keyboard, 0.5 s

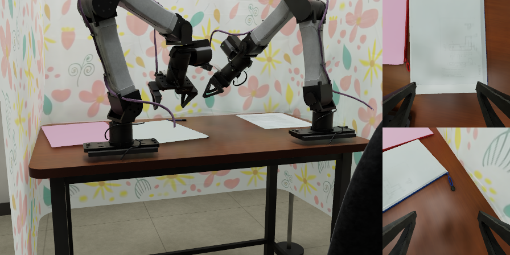R 62 180 1536, -71 68 17, 17 -7 98, 89. L -68 188 1269, -21 89 41, 89 0 45, 88. Camera 299, 0 20 98, 100 0 0

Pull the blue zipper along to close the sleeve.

R> w1 L> a1 r1 w1
